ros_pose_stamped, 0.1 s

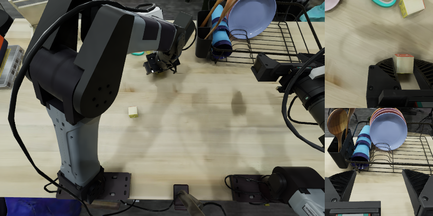R 309 -244 221, 97 1 -25, 1 -100 0, 92. L 426 79 16, 42 21 -88, 43 -90 -1, 36. Camera 20 56 526, 41 1 -91, 2 -100 0
right_pose: {position: {x: 0.3086, y: -0.2442, z: 0.2212}, orientation: {x: -0.792, y: -0.004, z: -0.610, w: 0.005}}
right_gripper: {position: 0.0924}
left_pose: {position: {x: 0.4260, y: 0.0790, z: 0.0163}, orientation: {x: -0.947, y: -0.215, z: -0.233, w: 0.059}}
left_gripper: {position: 0.0361}

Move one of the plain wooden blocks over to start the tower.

right_pose: {position: {x: 0.3087, y: -0.2442, z: 0.2215}, orientation: {x: -0.792, y: -0.004, z: -0.611, w: 0.005}}
left_pose: {position: {x: 0.4249, y: 0.0773, z: 0.0156}, orientation: {x: -0.947, y: -0.215, z: -0.232, w: 0.053}}
left_gripper: {position: 0.0233}
